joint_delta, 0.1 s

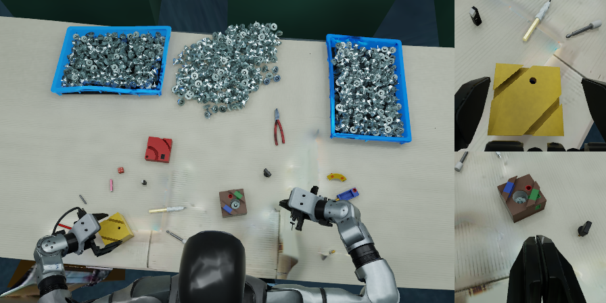R joints -19 -91 16 -16 55 7 55, 238 -150 150, 20 74 -64, 97 -26 0, 0. L joints 41 73 29 12 -50 -13 -74, 145 304 89, 41 -66 -63, -80 -59 10, 81. Camera 42 -8 1158, 31 1 -95, 7 -100 1

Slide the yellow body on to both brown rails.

L482474503596559406470501
